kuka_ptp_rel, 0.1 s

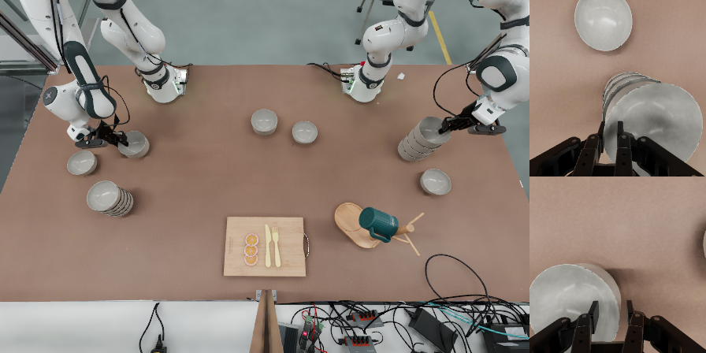R joints -18 1 -8 -159 19 155 -44, 331 -675 47, -1 14 -99, 3 -99 -14, 41. L joints 15 -12 21 -145 -1 127 34, 341 755 176, -5 -15 -99, 3 -99 15, 19. Camera 875 6 1047, -35 0 -94, 0 100 0

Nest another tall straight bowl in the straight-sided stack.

R: PTP_REL {A1 -0.03, A2 0.02, A3 -0.04, A4 -0.02, A5 0.04, A6 0.05, A7 -0.12}
R: GRIP(41.2)
L: GRIP(0.0)
